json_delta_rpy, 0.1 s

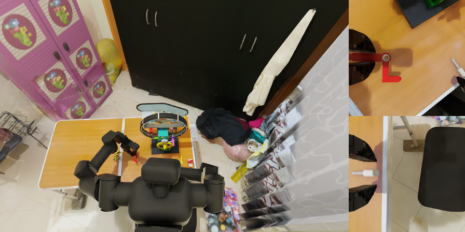R 217 54 28, 14 2 -99, -12 99 1, 44. L 389 260 80, -13 -23 -97, -86 50 -1, 16. Camera -142 -42 1521, 52 -1 -85, 2 -100 2

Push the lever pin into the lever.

{"right": {"position": {"x": 0.2, "y": 0.4, "z": -2.1}}, "left": {"grip": 0.00}}
